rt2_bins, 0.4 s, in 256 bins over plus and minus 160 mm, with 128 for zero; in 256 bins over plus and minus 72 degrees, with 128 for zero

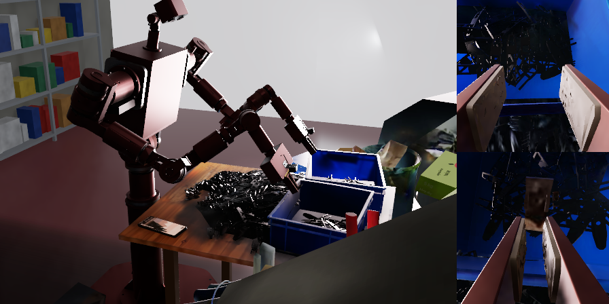R 592 -126 170, 56 9 -82, -2 -99 -12, 10. L 586 208 192, 65 -2 -76, 10 -99 11, 35. Camera 923 -1679 872, -32 88 -34, 94 34 0

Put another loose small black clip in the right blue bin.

0 172 125 81 129 124 126 255 128 128 128 128 128 128 137
